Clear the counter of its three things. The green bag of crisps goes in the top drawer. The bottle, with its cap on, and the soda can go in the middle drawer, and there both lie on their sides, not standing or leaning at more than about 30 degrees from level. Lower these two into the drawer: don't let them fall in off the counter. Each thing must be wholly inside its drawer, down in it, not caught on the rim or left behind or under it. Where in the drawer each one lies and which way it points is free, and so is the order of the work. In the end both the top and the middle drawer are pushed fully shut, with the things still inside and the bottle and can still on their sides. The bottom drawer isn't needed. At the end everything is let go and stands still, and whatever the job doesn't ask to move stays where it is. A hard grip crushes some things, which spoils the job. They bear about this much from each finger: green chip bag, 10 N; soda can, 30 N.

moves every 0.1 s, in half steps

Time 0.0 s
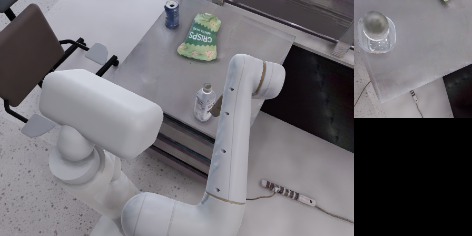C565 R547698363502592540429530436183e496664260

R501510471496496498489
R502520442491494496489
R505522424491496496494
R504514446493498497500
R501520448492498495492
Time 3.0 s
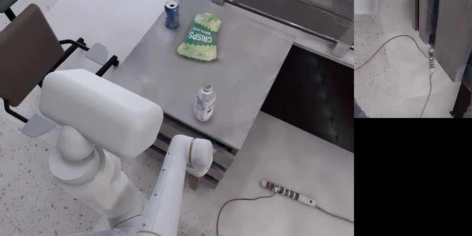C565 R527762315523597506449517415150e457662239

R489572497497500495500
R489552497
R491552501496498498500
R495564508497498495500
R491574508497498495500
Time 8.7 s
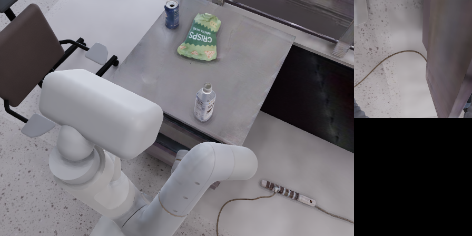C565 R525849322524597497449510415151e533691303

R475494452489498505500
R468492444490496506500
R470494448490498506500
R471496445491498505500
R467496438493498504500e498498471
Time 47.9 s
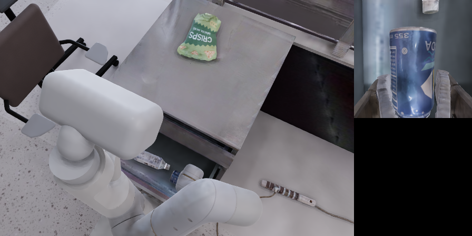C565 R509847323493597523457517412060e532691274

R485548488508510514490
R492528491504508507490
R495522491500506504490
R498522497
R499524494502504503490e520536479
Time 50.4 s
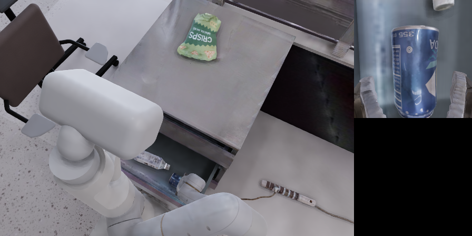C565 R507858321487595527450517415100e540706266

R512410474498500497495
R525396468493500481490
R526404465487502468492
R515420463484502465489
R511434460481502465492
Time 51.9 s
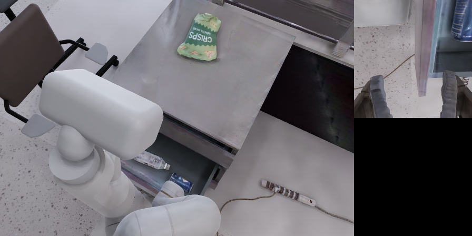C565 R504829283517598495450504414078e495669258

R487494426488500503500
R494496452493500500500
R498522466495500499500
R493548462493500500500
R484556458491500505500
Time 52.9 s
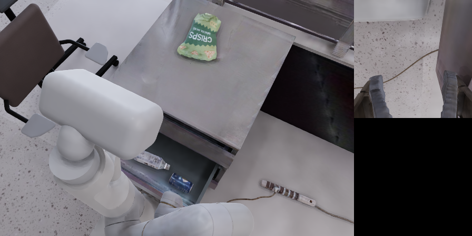C565 R504848273516598487449497414080e527692263

R528512553503498498512
R535510572509498495511
R527506563509498495507
R522508559507498496513
R528512558507498496512
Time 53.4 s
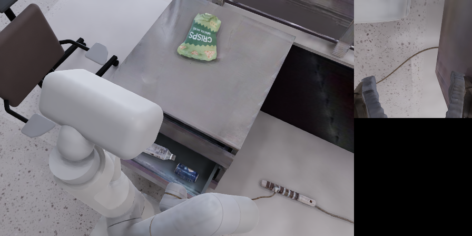C565 R511850286520598493448504414099e533696269

R524512555507498496506
R528510565509498495513
R528512569509498495512e526528519
R526510566509496495507e522526517
R523510568509498495513
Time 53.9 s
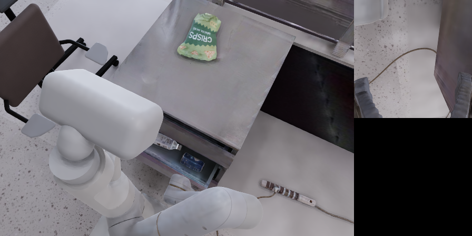C565 R518853300525597500449513415116e539702273

R527512563507498493511
R525512560509498495506
R525512567509498495513
R526512562509498495512
R524510563509498495507
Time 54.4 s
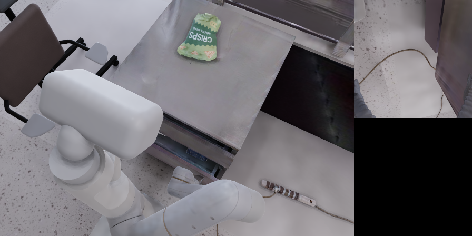C565 R525856313529595506450520416134e544708278

R513504541
R509506530502498499512
R512506528503498498511
R513506532503496498506
R511502533502498496500
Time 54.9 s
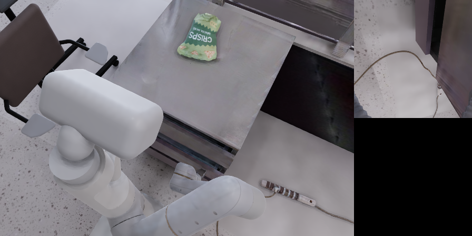C565 R528857321531595509450525417146e546711281

R508502528502498496500
R505502523e506510506
R504502521
R504502518504498500500
R506500517
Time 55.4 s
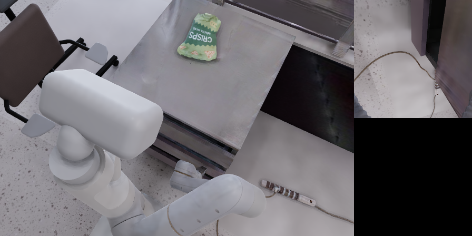C565 R529858324532594510451526417146e547713282

R508500521
R508498521
R506496522
R506494522
R506494522
R506494522
R506494522
R506494522
R506494522
R506494522
R485460498505496501500
R464424473509496504500
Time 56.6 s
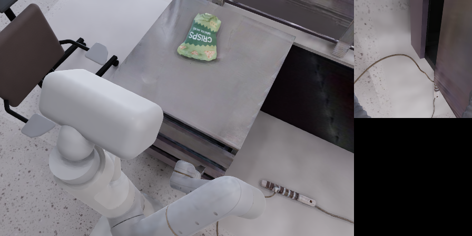C565 R526854323530595513451527417146e542708279

R476396461508496505500
R493384469506498506500
R508374486508498502500
R515372491507498500500
R516372495506498499500
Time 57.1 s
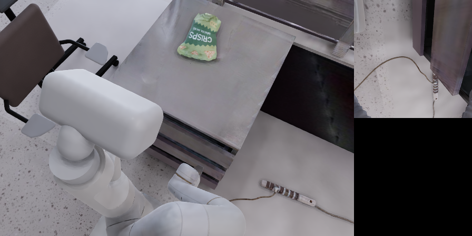C565 R521827317520596519451526417146e509677259

R518370498507500496500
R516370504509500495500
R513370511507498493500
R510372513508500490500
R506372517509502488500
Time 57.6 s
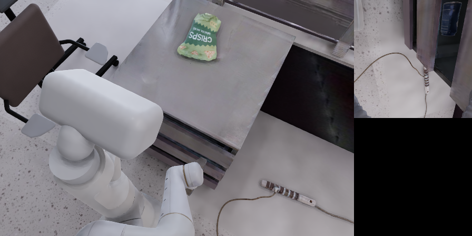C565 R522799318520595523452530418146e472662248

R510382517508504486500
R514392522509504488500
R524438539505502492500
R538478554
R520502544
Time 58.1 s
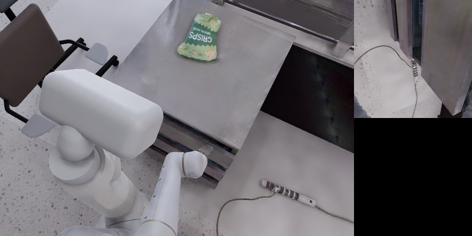C565 R527779326529592527453538420146e460661244

R518506548
R530504557
R517506546
R504520526496498505500
R506528517491498505500
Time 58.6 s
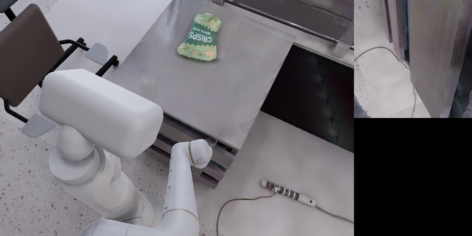C565 R532781335528593525452536420146e475662248

R505534523491496508500
R505534523489498509500
R492518498486498508500
R478500476486498508500
R473490460485500509500
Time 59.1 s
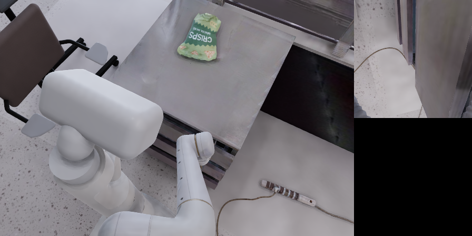C565 R531786334520597515451523416148e484664252

R468488447483500510500
R465486439482500509500
R465486435484500508500
R477490455489500505500
R477494451490502504500
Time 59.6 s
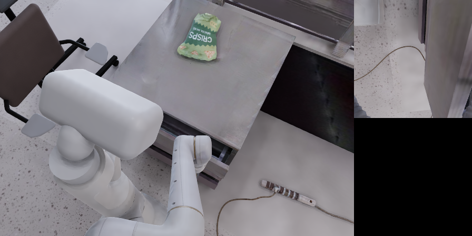C565 R523783321513599502450509414148e476663248

R468494440490500506500
R473496441489500505500
R473498437489502505500
R468498433490502504500
R470498436490502504500
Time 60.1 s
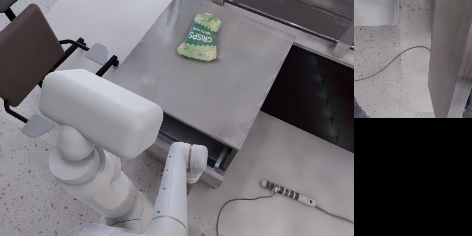C565 R517781310509600497450502413148e466662245

R473498432490500504500
R471498429492500502500
R472498431492502502500
R471498429492504502500
R471498429492502502500
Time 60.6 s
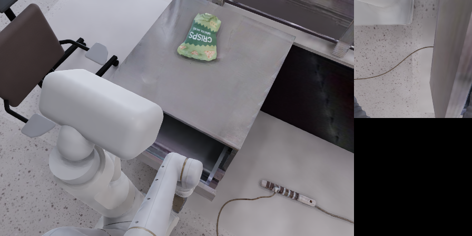C565 R509780296506599492451496413148e450661242

R473498432494502501500
R485500453496504500500
R489500460496504500500
R485498464
R485498464496502500500
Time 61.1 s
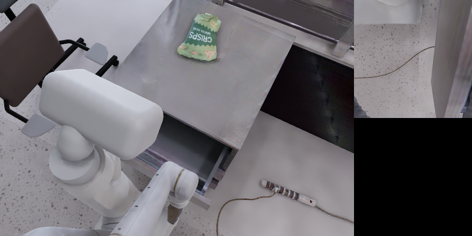C565 R504780285505599489450493414148e438662241

R487500468e477504493
R489500471
R493500476496498500500
R495500480
R494502483
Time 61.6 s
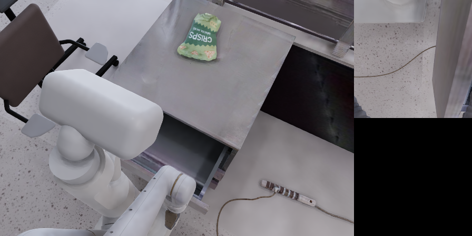C565 R502779281505599487450491414148e433663240

R493502481
R493502481497500502500
R492502484
R493502485
R494502487
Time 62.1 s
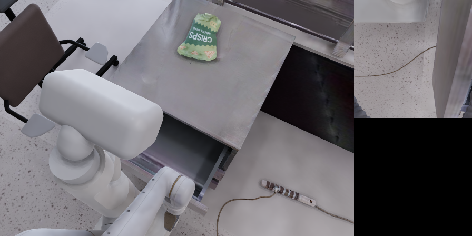C565 R502779280505599487451491414148e431663240

R495502489
R495502489
R495502489
R496502490
R498502492
R498502492
R509464515502502499500
R522424540503502498500
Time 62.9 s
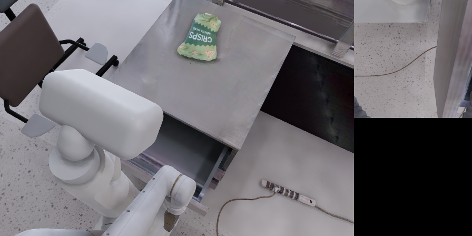C565 R501777279504599485450489414148e431663240

R543410570511500491491
R552418578513498487491
R553426580515498486485
R556428583514498484489
R556428583514498484483
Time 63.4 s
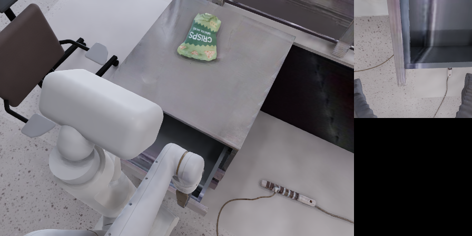C565 R515754298516599496448505415126e436663239

R554428584515498486488
R550432586517496485483
R546436594518496484488
R531450589519496489484
R515464582518492491489
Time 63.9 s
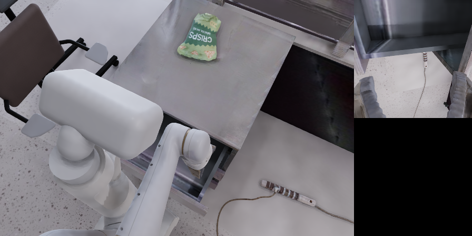C565 R527739318528595510450524417099e446662239

R514468576517492490494
R507478554512494493500
R499482557513494494490
R499480571517494494490
R498478581519492493495
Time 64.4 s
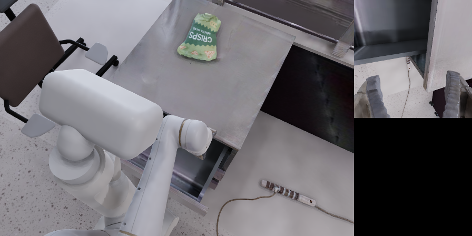C565 R529733333534591524455538419086e449662240

R498486558513494494500
R491490557514492496490
R488488573520490495491
R486488581522490494495
R488494554513492494500
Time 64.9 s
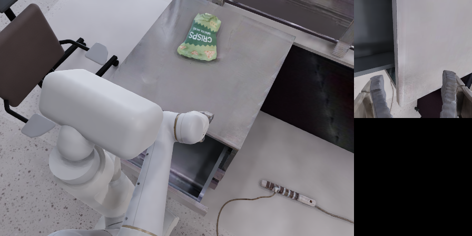C565 R528730348537584539461553424077e451662241

R484498554514492496492
R480496571518490496492
R475498578520488495500
R480500555514492496500
R478500553515492498492
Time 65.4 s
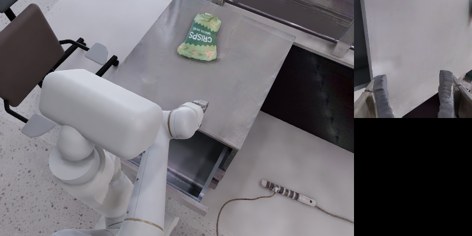C565 R524729362538576553468565431068e453661242

R476498568521490496492
R471502576521488496500
R477504551512490497500
R477504551512492497493
R476498568520490495493
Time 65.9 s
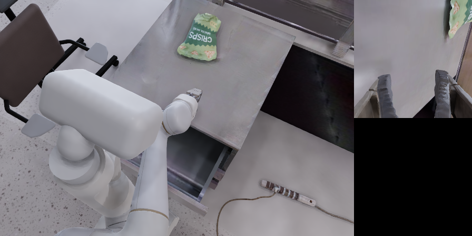C565 R520729378537564567475577441057e458661245

R471502576521488496500
R482506546513494499500
R482506546513494499493
R482504563520492497493
R476508571522488498500
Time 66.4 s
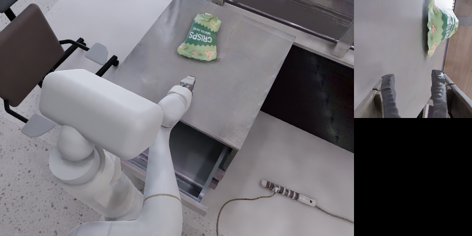C565 R515728393535549580482587454049e469662250

R483510545513492499500
R488518545515494498500
R488520561524492493500
R483530560520490497500
R489534563516492500500
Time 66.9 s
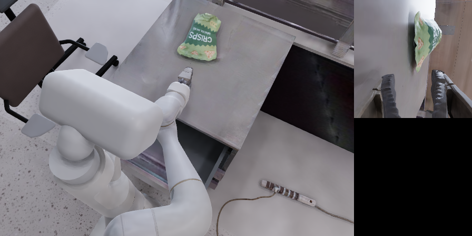C565 R514731405533534588489594468049e488666257

R496530566515494498500
R494534562510492501500e598536569
R490522541505494501500e554520547
R495510534
R499504536
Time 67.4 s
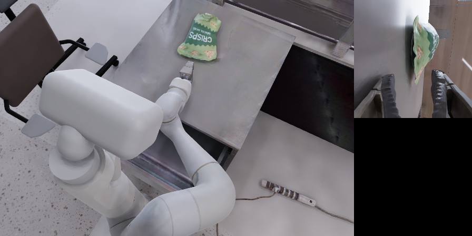C565 R516736417532526591492597476049e508674269

R499502536
R497502530
R497502525
R496502521
R495502519
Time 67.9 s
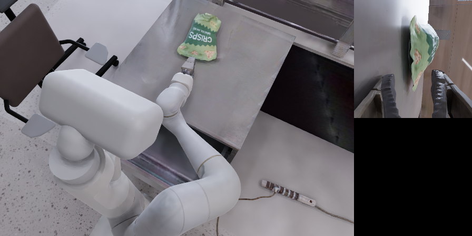C565 R518736422532526591492597476049e513676274

R496502516
R496502516
R496502516
R495502515
R492502510
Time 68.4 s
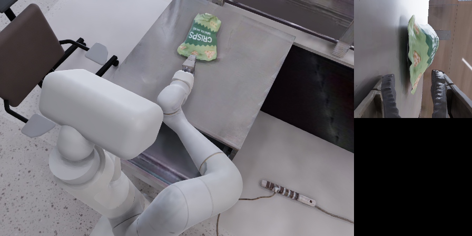C565 R519736424532526591492597476048e515677276

R493502507
R493502507
R491502505
R491502505
R493502504
R495502503
